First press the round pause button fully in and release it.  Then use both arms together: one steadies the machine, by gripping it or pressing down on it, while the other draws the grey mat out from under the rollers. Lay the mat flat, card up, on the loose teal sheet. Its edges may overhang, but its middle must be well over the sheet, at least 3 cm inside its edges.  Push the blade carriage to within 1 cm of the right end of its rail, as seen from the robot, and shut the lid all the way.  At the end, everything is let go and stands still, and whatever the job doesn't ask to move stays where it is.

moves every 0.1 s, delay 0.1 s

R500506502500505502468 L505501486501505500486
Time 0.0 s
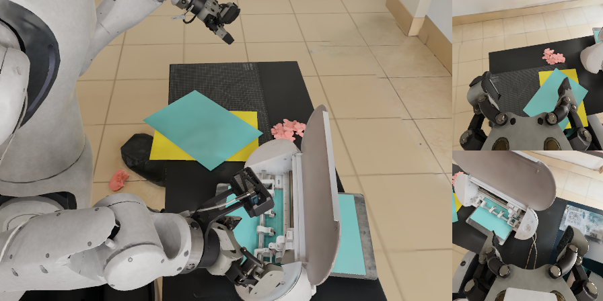C544 R519652345573560532542498409121e398640335 L512647518582557491490499401121e401642485

R500512504500509505469 L510503471502511500486
R500514508500510505481 L513503464503513500491
R501507506500506502500 L508501479502507500500e496498513
R501507508501506503469 L507502479502508500486e496497516
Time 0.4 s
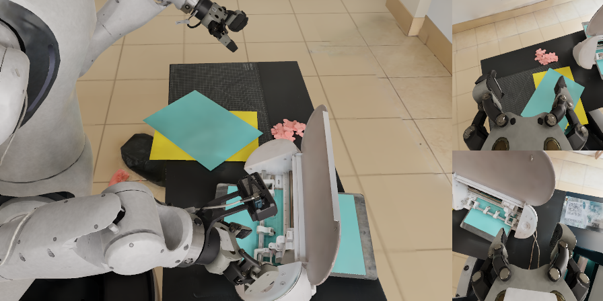C544 R519657346573565523531498405091e398641339 L516647508580557483478502403108e402642486

R501511505500509505469 L508505472503512501486
R501513509501510505481 L512504464502513501491
R501507506501506503500 L508501479502507500500
R501507507501505503467 L507502479502507500485e502496514
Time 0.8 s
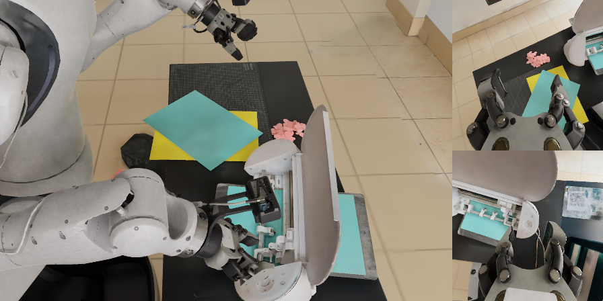C544 R519661347571569513519500402061e399642344 L519648498577558473464505407094e403641490

R501512505500509504467 L510503471503511500486e505495518
R501515508500510505480 L511504465503514501491
R500509507500506503500 L507502479501508500500
R500508506501505504471 L508502480502507500486
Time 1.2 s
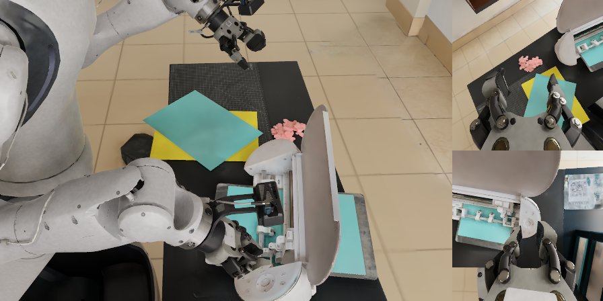C544 R519666349568573504507499400029e401643349 L523649487573559465451508413080e406640495

R500513504500508506471e509503505 L510504472503510500486e512495513
R501515506500509507484e511504507 L512502464503513500491e516493516
R501509506500505504500 L506503480502508501500
R500509503501504505500 L507502479502508500485
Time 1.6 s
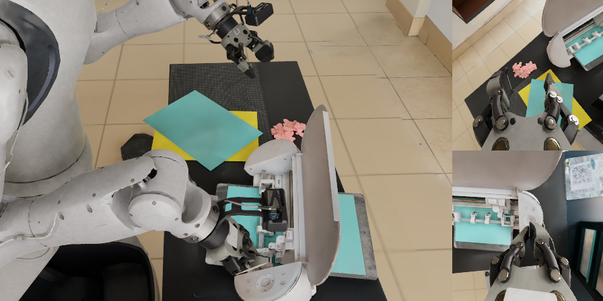C544 R518671350561579497496499400000e404644351 L526650476567560457440511421066e411638498

R497514499501505509500 L509503472503511500486
R497517499501505510500 L512502465503512500491e521491511
R500510500501503505500 L508501478501507500500e513491514
R501503502 L505504479502507500484
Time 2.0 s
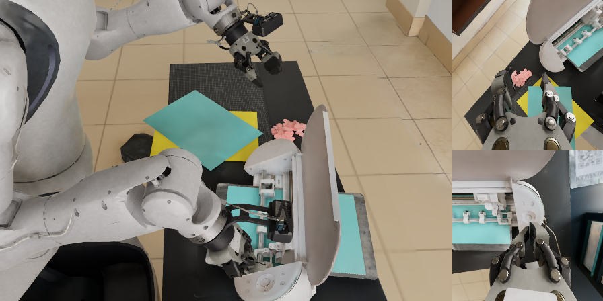C544 R516676349552585494490499401000e408646353 L530651465561561450430513430052e417636500

L507506471503509500485
L508504463503511499491
L506502475502507499500e515491508
L504503475502507500490e514491510
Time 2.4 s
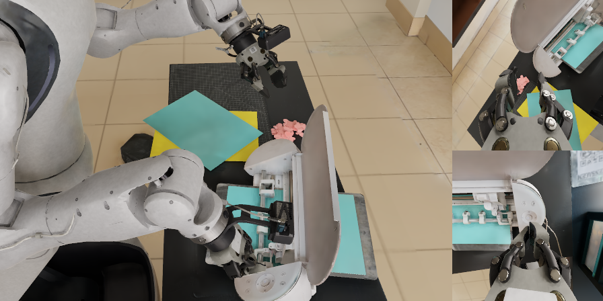C544 R516676349551586494489499401000e409646354 L532652454555563445422516439037e423635500

L503507471504509500490
L504507464503509499494
L503504475501506499500
L502505475501505499490e511493503
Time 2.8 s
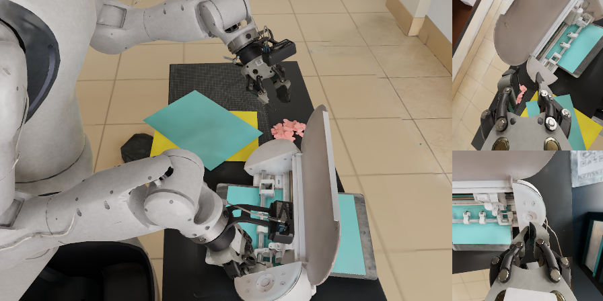C544 R517676350552586494489500401000e409646354 L534655443550564442416519449028e429632500

L502507469502506498490e514492502
L500509465504508498494
L500506477502505500500
L500505474501505499491
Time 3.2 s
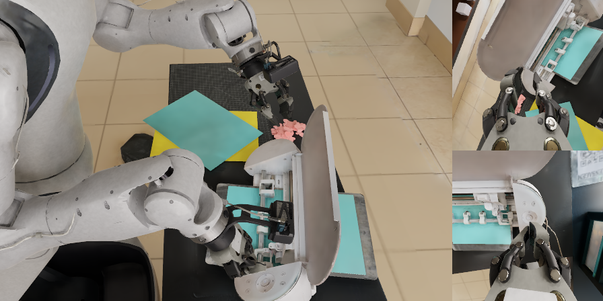C544 R517676350552586494489500401000e409646354 L535657431547565440413522456019e434630499

L501507469502505498491e514494493
L499508461502507499495e517493491
L500506476503505499500
L501507476502504499491
